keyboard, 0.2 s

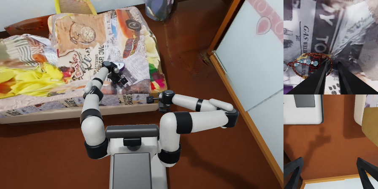R 142 1053 454, 0 100 -4, -1 4 100, 89. L -200 1147 691, -12 98 -14, -63 -19 -75, 19. Camera 1171, 0 89 46, 100 0 0

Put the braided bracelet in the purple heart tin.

L> x19
